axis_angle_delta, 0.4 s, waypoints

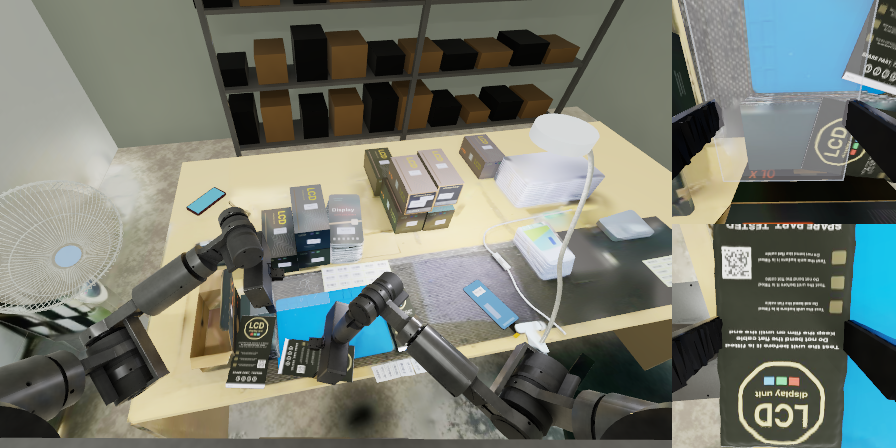R 371 35 28, 3 31 -95, 99 -11 0, 84. L 507 171 124, 2 -11 -99, -98 -18 0, 88. Base. Camera 62 -4 891, 68 0 -74, 0 -100 0

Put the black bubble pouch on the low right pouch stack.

right position: 0.0 0.0 2.4; rotation: 0.41 0.68 -0.61 0.1; gripper: 7.9
left position: 0.0 0.0 0.0; gripper: 8.2
base: 0.0 0.0 0.0
